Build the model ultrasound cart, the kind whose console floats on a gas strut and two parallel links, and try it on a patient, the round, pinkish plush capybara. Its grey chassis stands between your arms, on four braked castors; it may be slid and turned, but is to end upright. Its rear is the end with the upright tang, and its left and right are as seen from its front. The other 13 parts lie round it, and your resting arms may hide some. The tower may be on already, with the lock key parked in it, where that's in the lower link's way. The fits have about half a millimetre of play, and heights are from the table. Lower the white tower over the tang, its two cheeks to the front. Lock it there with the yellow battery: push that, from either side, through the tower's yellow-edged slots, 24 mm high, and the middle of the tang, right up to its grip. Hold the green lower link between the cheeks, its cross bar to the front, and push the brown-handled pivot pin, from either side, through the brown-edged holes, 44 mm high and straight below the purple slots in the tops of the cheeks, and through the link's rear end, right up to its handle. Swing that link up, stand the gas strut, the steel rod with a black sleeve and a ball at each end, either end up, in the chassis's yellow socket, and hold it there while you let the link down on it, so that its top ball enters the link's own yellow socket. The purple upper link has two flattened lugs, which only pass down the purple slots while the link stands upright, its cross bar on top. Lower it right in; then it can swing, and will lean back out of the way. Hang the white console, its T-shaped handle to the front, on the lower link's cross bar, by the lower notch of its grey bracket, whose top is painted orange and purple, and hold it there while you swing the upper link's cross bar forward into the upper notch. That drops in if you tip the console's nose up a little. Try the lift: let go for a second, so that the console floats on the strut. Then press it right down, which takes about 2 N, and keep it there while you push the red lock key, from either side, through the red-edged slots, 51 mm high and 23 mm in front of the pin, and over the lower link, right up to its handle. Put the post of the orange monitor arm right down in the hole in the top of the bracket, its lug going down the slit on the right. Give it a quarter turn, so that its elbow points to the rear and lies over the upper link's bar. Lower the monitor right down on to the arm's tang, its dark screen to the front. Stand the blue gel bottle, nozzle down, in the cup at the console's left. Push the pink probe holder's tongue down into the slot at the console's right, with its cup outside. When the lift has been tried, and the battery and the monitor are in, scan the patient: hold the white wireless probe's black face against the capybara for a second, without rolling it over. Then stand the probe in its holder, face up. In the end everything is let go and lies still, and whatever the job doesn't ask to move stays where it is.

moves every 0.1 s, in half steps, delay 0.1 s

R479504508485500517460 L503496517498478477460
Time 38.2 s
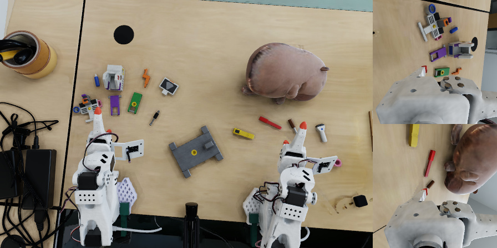C583 R557652263521569569497571430115 L450654270499574568489567427116

R458512513468500529460 L508488535496456456460
R431518514446502539460 L507486545494442444460
R413524510430508535460 L509486551492434438467
R409524501423512521462 L510488553492432438479
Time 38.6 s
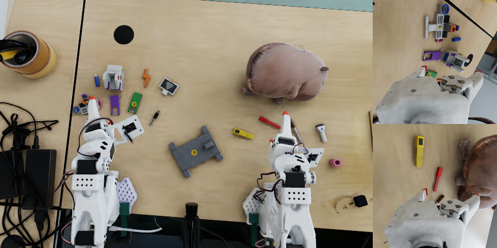C583 R545655265503590543477542412061 L449653278499578562547555431063

R410524493425516504475 L512486554493432439490
R427518490444512493490 L514486551490430442500
R445514489459508487500 L515486552489428444500
R470508493479502492500 L513488546492436452500
